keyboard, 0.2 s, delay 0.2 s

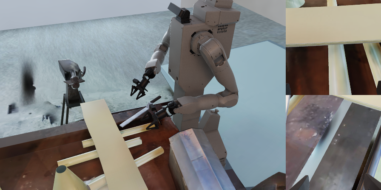R -62 1183 1710, -57 61 -56, -71 -1 71, 57. L 14 1174 1387, -86 36 -35, -36 4 93, 90. Camera 1343, 0 56 83, 100 0 0

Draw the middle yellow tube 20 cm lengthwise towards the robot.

L> a2 f24 i3 q1 l5 x10
